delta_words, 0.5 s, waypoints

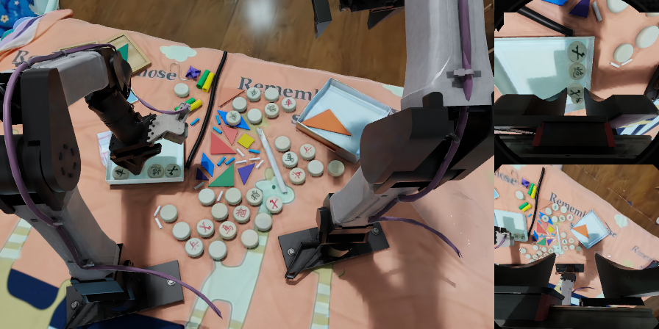R 156 397 449, -9 89 45, 98 -1 22, 87. L -231 675 337, 29 94 -19, 6 -22 -97, 36. Camera 716, 0 90 44, 100 0 0

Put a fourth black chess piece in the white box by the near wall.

R right 0 L down 9 near 5 tipnear 3 close 36
